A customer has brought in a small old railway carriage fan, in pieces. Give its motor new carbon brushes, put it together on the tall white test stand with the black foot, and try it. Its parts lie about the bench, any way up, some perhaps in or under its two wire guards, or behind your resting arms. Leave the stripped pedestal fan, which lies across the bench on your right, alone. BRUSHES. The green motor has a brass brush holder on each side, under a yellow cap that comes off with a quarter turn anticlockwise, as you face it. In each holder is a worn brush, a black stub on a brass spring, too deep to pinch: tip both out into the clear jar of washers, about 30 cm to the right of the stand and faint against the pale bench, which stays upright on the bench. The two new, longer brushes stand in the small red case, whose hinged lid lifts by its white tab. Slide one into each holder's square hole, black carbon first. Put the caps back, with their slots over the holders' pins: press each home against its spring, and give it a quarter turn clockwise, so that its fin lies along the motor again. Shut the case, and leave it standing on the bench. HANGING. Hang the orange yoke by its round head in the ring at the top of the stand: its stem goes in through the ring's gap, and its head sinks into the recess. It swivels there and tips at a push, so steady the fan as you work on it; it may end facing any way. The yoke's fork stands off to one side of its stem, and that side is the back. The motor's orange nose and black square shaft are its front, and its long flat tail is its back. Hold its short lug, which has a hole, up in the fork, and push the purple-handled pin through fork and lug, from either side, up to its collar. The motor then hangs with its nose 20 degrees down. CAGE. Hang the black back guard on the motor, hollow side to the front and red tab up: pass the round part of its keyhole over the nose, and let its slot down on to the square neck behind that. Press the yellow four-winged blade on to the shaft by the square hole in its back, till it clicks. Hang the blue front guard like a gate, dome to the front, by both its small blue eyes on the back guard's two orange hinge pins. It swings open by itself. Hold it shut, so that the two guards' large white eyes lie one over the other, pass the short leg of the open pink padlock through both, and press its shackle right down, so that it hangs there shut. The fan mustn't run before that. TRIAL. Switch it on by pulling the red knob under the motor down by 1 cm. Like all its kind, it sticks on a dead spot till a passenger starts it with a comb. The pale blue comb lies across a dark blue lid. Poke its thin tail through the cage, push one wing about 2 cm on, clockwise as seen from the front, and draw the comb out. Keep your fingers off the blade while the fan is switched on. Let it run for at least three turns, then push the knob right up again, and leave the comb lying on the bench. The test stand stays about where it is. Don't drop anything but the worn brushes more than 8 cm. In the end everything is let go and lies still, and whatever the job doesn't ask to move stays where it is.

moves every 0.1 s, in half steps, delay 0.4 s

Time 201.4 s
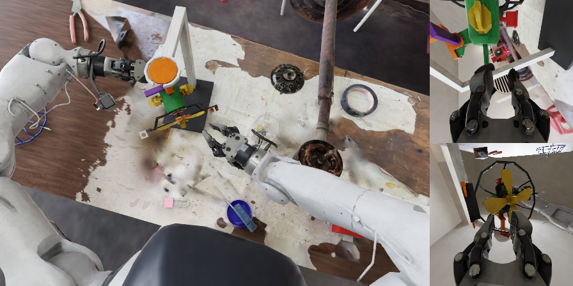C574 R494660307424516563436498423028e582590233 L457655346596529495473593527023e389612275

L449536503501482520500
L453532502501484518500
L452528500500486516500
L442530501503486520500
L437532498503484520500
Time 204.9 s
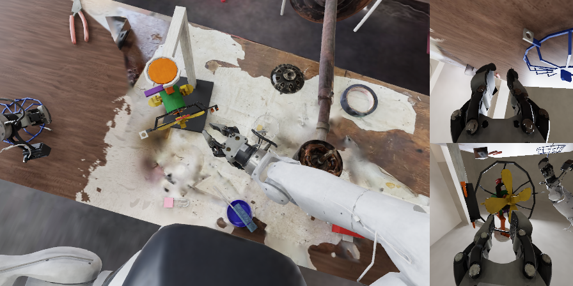C574 R494660307424516563436498423028e582590233 L360688330512583555403523487019e369589234

L439506465505492511500
L457506472502494508500
L467504476502496508500e507492504
L467502478504496507500
L469508475500496506500
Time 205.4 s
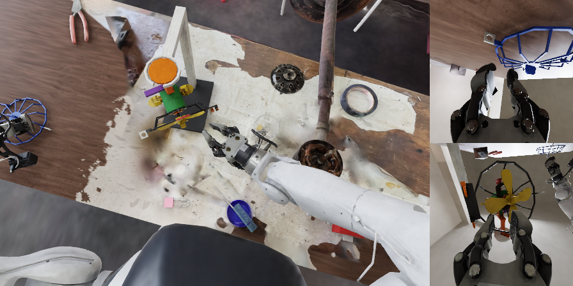C574 R494660307424516563436498423028e582590233 L345690324500581558403513481019e370587233

L476508480
L482504486501498504500
L482502488
L487502489
L487502491502498501500
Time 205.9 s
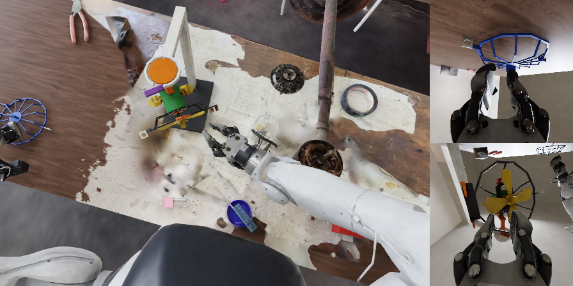C574 R494660307424516563436498423028e582590233 L337691318493580560403508478019e371585233

L488502493
L490502492501498502500
L490502494
L495500495
hold
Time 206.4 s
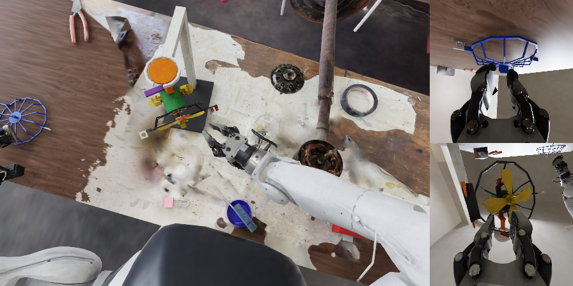C574 R494660307424516563436498423028e582590233 L333691316490579561403506477019e371585232

hold
hold
hold
L501516512
L499528521501502502500
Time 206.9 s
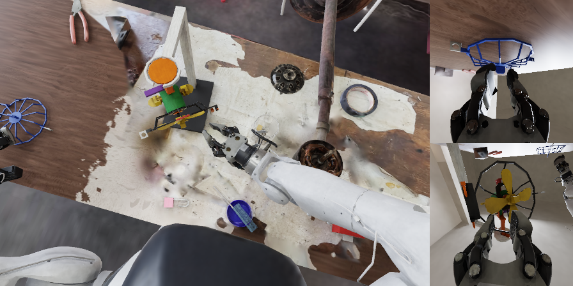C574 R494660307424516563436498423028e582590233 L331691315489579561403505476019e371585232

L499530521
L498524515
L499520513
L498516509
L498514507
L497514505
L499516504
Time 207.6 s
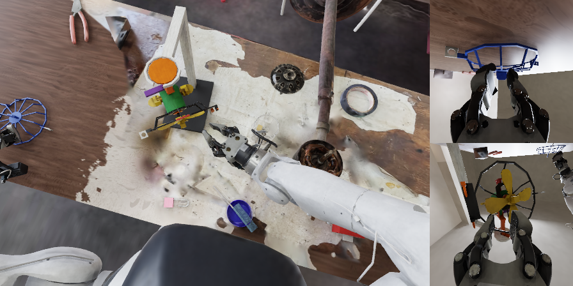C574 R494660307424516563436498423028e582590233 L331696319489578562403504477019e369590234

L499516504
L499512504
L498506501500500500482
L498504499500500500482
L498504499500500500493
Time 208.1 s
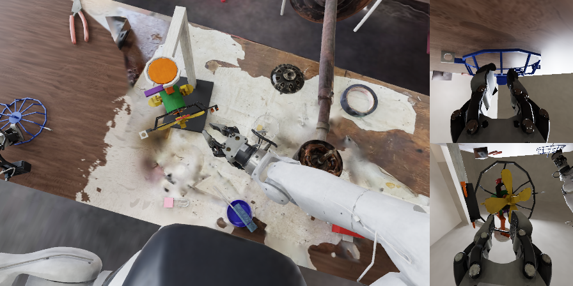C574 R494660307424516563436498423028e582590233 L331699321489578562403504477019e367593235

hold
hold
hold
hold
hold
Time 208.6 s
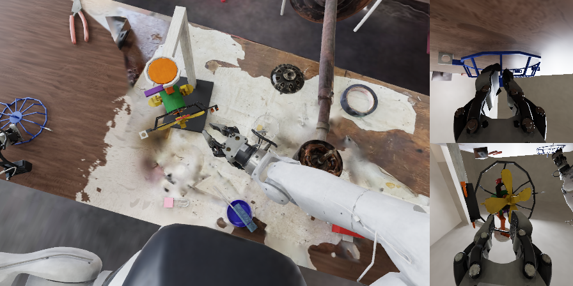C574 R494660307424516563436498423028e582590232 L331700321489578562403504478003e367594235

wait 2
R488494493488502509500 L501482498
R478488487474504519500 L501462498
R471482483471504522500 L499446502
R473482484471504522500 L500442506
R473484484471502522500 L511458503503492497498
R473484484469504523500 L523472500502486491498
R473484484469504523500 L544474494502478485498
R471482483471502522500 L553464496506470482498
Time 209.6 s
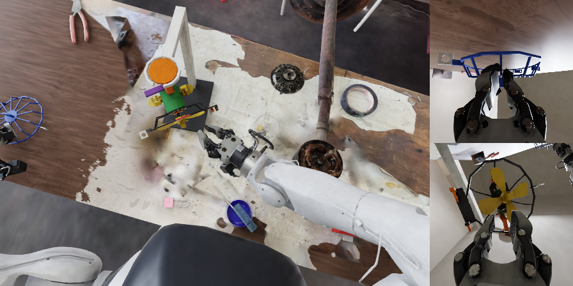C574 R490658305424518562435477427028e583590232 L331694320489578561403504477003e369590234

R473484484471502522500 L561462496505470480498
R473482482469504525500 L559460495503470481498
R473484484469504525495 L559460495505468480498
R471484483471502522495e499502502 L561460494505468480498
R473484484471502522495e499502502 L561462494505470480498e524470473
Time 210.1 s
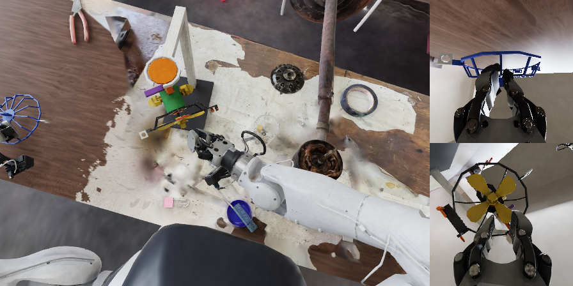C574 R483654301422520560441445441028e585592231 L338687319486579560411516458003e373582230

R471482483471502522500 L559460497506470482498e522474475
R471482483469504523500 L556462493504470482498
R473482482471502522500 L559460495505470480498
R473482482471502522500 L557460495507470480498
R473482484469504523500 L557460495506470482498
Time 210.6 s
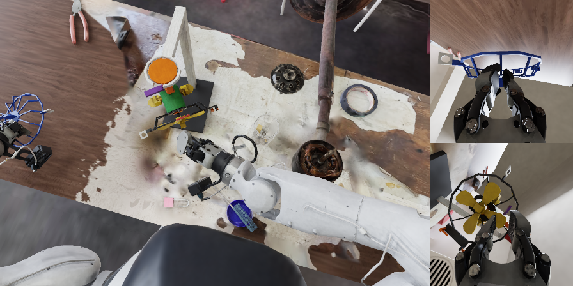C574 R476651297421520558453420463022e586594232 L352679316482581556433532433003e378575222

R473482482469504525500 L558460493506468482498
R473484484471502524500 L559460495506470482498
R473484484471502522494 L559462495506470482498
R473482484469504523494 L557460495506470482498
R473482482469504525500 L556460493506470482498
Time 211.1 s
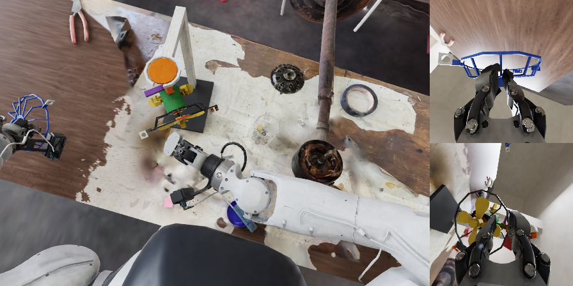C574 R470647293419520555470405490022e587597234 L366671313480583553463543418003e381572215

R473482482471502524500 L554460492506470482498
R473484482471502522500e490506511 L556462491504470482498
R471482483469502523500e487502512 L554462494504470482498
R471482483471502522500 L554464494504470482498
R471480485471504524500 L552464492506470484498
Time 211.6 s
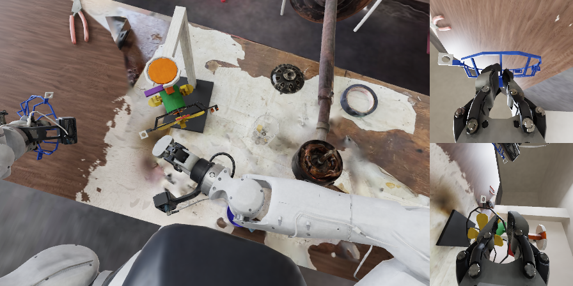C574 R463643290417518553491402518016e587603236 L380663310480585549499550413003e384569211

R483490490483502513500 L552464492504470484498
R492496494e489478499 L553464490504470482498
Re488468495 L552464492504470484498
L551464490504468484498
L553466490504468482498e514494492
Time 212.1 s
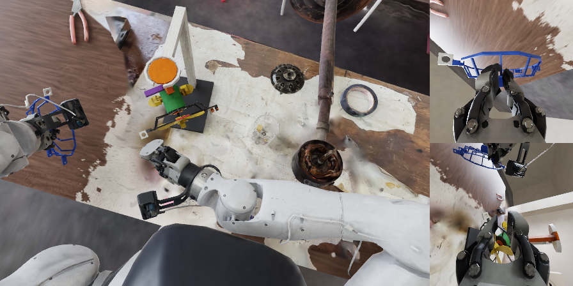C574 R457639286416515552510410543016e585606239 L393654307482587545534549420003e390565209

L552464492506470482498e510496491
Re493482496 L556462493506470482498
Re490478494 L554462492506468484498
L552464492506470484498
L552466492504470482498
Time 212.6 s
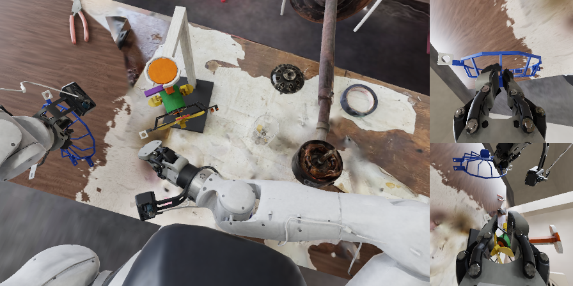C574 R456639286416516552510411544016e583603239 L407647304484590541565541436003e397561207

L552464492504468482498
L554464492504468482498e510496497
Re493486496 L550466493504472484498e505498497
Re493484496 L544472494505478486498
L533478493503482489498
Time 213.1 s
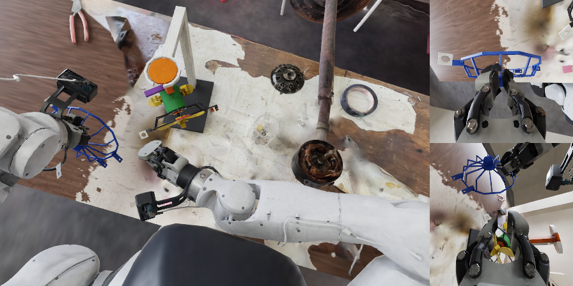C574 R456639286416515552511411544016e582600239 L420639301489591540588528461003e401559205

L518486497503490495498
L514488498501492498498
L518488497500490494498
L518488497503490495498
Re495488497 L514490496503492497498
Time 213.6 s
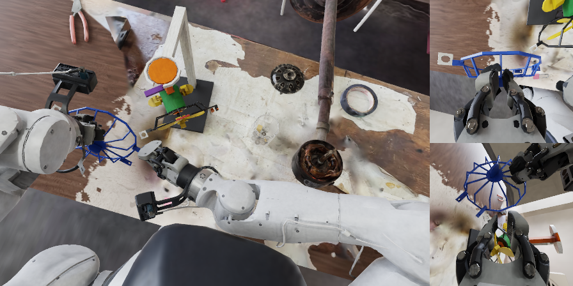C574 R456639286416515551511411544016e581598238 L431633298492591539597516483003e404558204

Re493486496 L514490498501494498498
L514490498501494496498
L512490499503494495498
L512490497501494498498
L508492498
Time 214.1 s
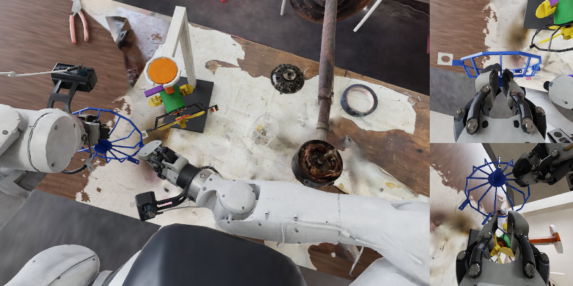C574 R456639286416515551511411544016e581597238 L434631297492592539599512491003e405558204

L502494501
hold
hold
hold
hold
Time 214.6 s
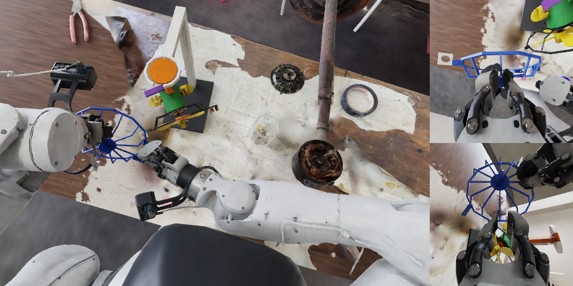C574 R456639286416515551511411544016e580596238 L436630297493592540599509495003e406558203

R496504499499500502500
R491510498
R479512508
R474508517
R476504519
R479502514
R484500510
R488500509
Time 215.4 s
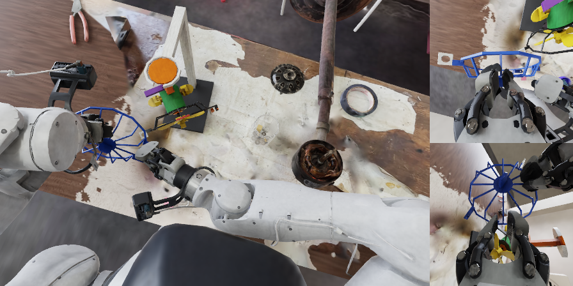C574 R453641286415515551511411544016e578597240 L436629297493592540599510495003e407557203

R488500509e482492503
R486502510e480490503
R488500509
R490500509
R495500505500498500484
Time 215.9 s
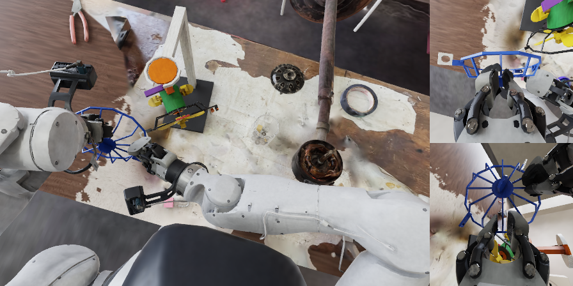C574 R449641289415515551511411545016e573598242 L436629297493592540599510495003e407557203

R499500502500498500484
R501500504500500500495
R501500504
hold
hold
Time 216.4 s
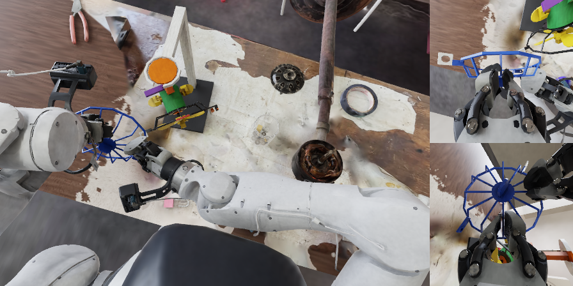C574 R446641290415515550511411545004e570597243 L436629297493592540599510495003e407557203

hold
hold
hold
hold
L502500499500500500514
L502500499500500500514
L500502500500500500511
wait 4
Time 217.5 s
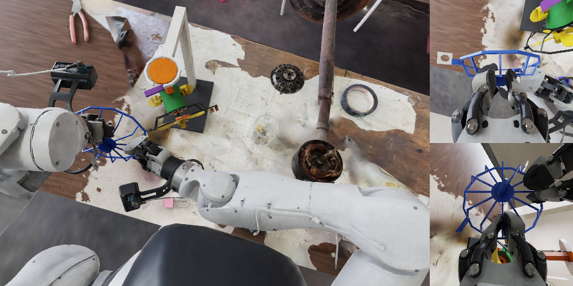C574 R446641291415515550511411545003e570597243 L437629297493592540599510495014e407557203

L501478489
L503454479
L505440480
L505440480
L503464489
L501486498
hold
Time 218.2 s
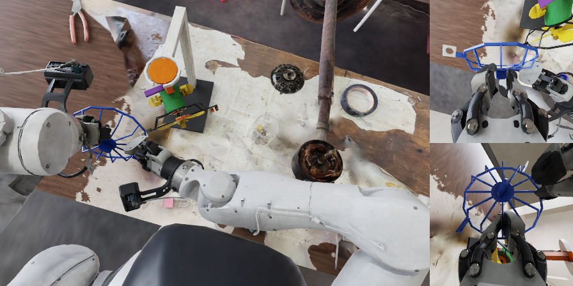C574 R446641291415515550511411545003e570597243 L437624294493592539599509496016e407558200

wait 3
R509504487508496498499 L524502483499500496500
R520508476517490493499 L548506464497500490500
R525512469520488490499 L557508458499500490500
R516506483511494495499 L533504475
R520508480514490492499 L531508475501512502500
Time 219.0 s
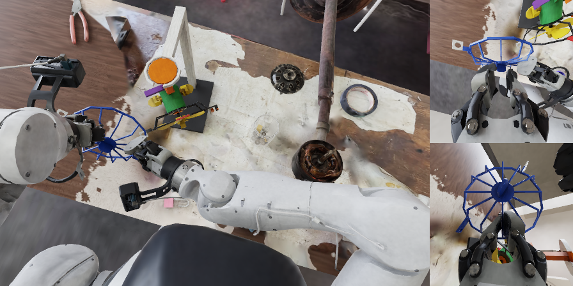C574 R447641290415515550510411544003e571597243 L438618291494592539600509496016e408559197

R532510473526484489499 L547514465497520503500
R526510483516490491499 L536510474499516502500
R528512488516490491499 L517504485498520509500e490500509
R537512482528484488499 L513502488498528515500e491498515
R547516490529484486499 L518506491498532517506
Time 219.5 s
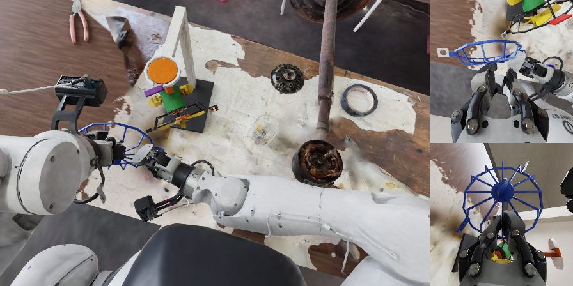C574 R452643284411513544501404529003e574594240 L450620283500592538599504491016e408560194

R548516495529484486499 L515506494500534516506
R553514505530484488499 L513508494500534516506
R555514512529484486499 L513510494498532515500
R558514524531484485499 L513514494498534515505
R557514528532484487499 L514516496500534515500
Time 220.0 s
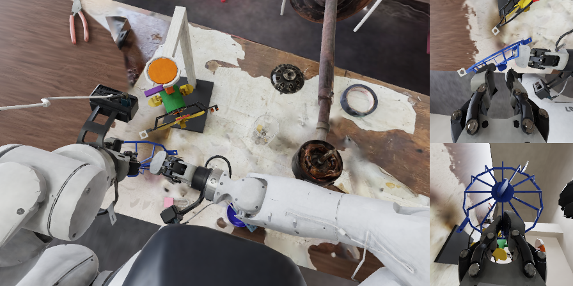C574 R461647280407513534489401506003e578590235 L455621279498593538593515468020e407559195

R560516538530484488499 L511520493500534515506
R561514542529484486499e530524496 L511522493500534515500
R539508529516494491499e532528498 L507516494498518509500
R535506530515494496499 L504520493499516511500
R542510534523486492499 L502526491498524515500
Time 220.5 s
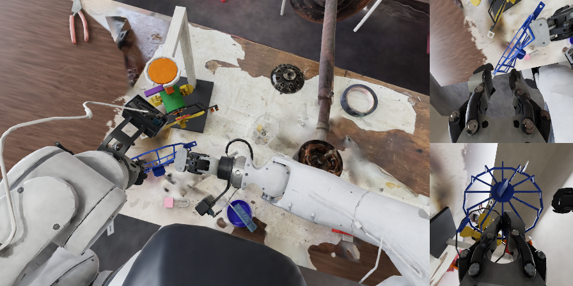C574 R475650283404516522479405475003e581588231 L458624279496592539576528441028e406559198

R541510539518492491499 L502524491497520511500
R541510539516492491499e524536506 L497528488495516512506
R547512543520486490499e527548509 L494534485494518516506
R546506550519492495499 L494534485494516516500
R521502525510496497499 L489546480489516522500
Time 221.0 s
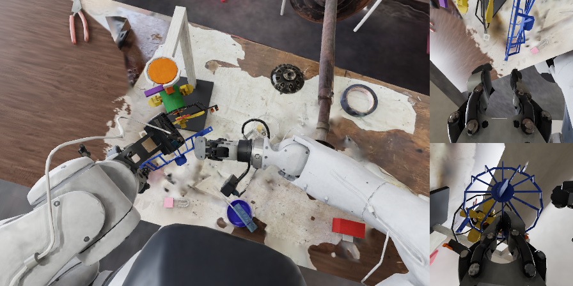C574 R486653291403520516475415455003e586593231 L459629277493592540558536427031e406558201

R503502505 L485562475484518527500
Re520528497 L489542482488510518500
Re526534495 L495542483487508514507
R498494501 L496558478483512515507
L494556479483512515500
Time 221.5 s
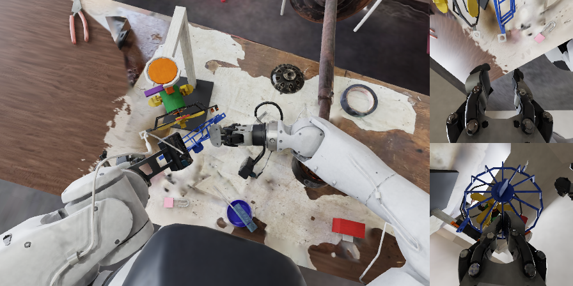C574 R495655300404524512474423442003e590600233 L457638273484592535540538417036e409557204

L501556479482510511500
Re512518497 L509566479482512509500
Re514522496 L508572477480512510500
L504544484487506506500
L505544486486508504500
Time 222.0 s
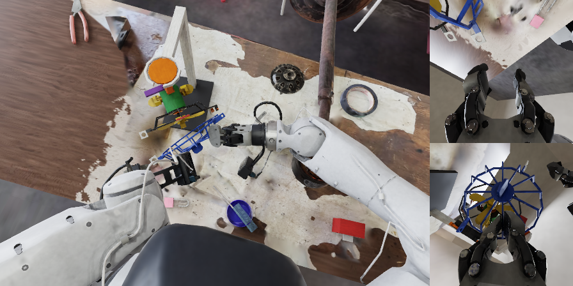C574 R495655299404524511474423442003e593604232 L456651269475593525526532409043e417554211

L513560486484512502500
L514572482482512503500
Re510516497 L507546486488508501500e526508551
Re512518497 L507546486488508501500e522512552
L512560484487512499500
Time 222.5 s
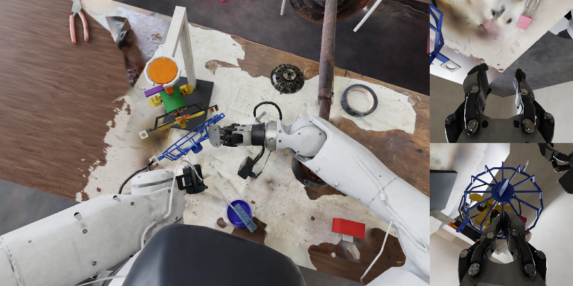C574 R495655299404524511474423442003e594607232 L459665265472595516516521404043e427553223

L509566481485514500500
L505546486490508501500
L503538489492506500500
L506536492494508500500
L504534491494506500500
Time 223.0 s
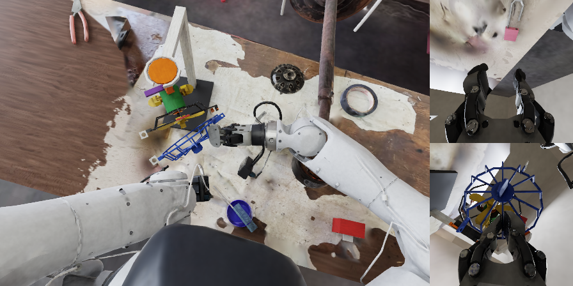C574 R495655299404524511474423442003e596609232 L462680262473596508506510401043e437555236

Re508514498 L504528493496506499500
Re508514498 L503524495496504501500
L503518495496502501500
L503516497498502501500
L504514499498504499500
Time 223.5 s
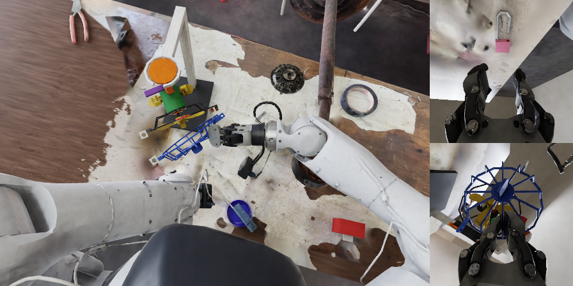C574 R495655299404524511474423442003e596609232 L463689259474596504498503400043e444559243

L503514497e503510520
L503514497498502501500
L503512497
L502506499
hold
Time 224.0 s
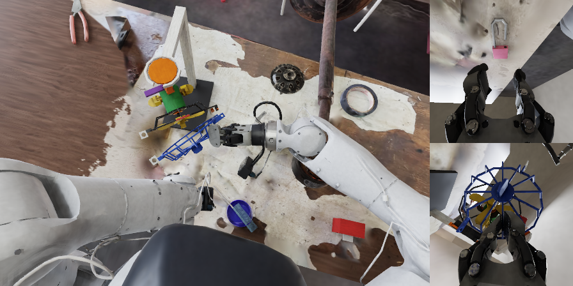C574 R495655299404524511474423442003e597610231 L464693258474596502495501400043e447561247

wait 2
R500500506 L499518502499498498500
R497500511 L497532503
R495498512 L492534502
R494498508 L494528502498498499500
R495498505 L494522502
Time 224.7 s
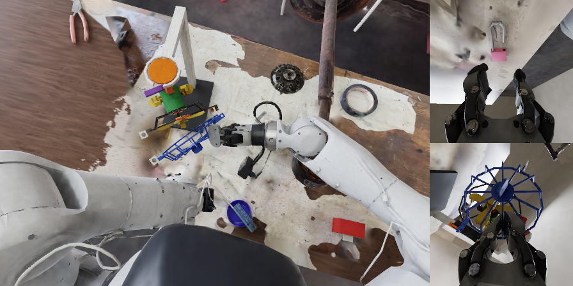C574 R495655300404524511474423442003e597610232 L464696258474596502494500400043e449563249

R495498503 L495518503
R493498506 L496514501
R492498510 L498514501
R492498510 L498514501
R492498510e496512507 L498514501e497512519
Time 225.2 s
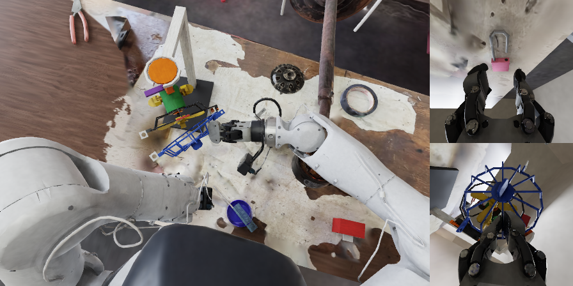C574 R494655302404525511473423442003e595611233 L463702259475597501495499400043e452567254

R494498508e498512507 L498510499e494510518
R497498503 L499504496500498500460
L499502498500500500460
L499500498500500500470
L498500499500500500470
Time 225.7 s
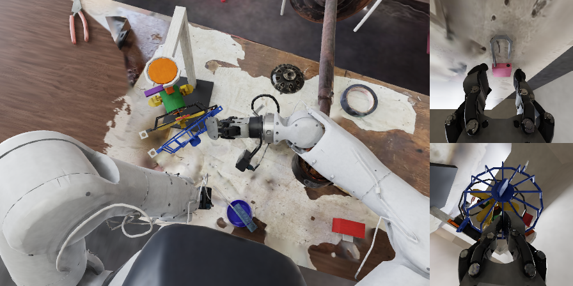C574 R493654305404524511474423442003e594612235 L462706259475597501495500400043e454569257

L498500499500500500470
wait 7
L500470500
L500440500
L509434510500500494490
L510440514501500487490
L509420518496502478490
